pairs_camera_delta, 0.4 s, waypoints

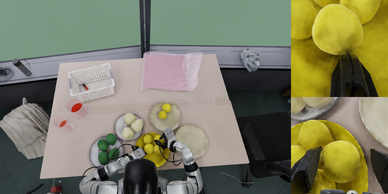R 85 238 1054, -59 -18 79, 78 -39 49, 67. L 0 329 1046, 71 -10 70, 49 78 -38, 0. Camera 1097, -1 -44 -90

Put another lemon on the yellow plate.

R: position x=+18 y=-46 z=-21 rotation rx=+3.6 ry=+3.3 rz=+10.2 grip=+1 | L: position x=-6 y=+8 z=+7 rotation rx=-2.1 ry=-1.9 rz=+1.0
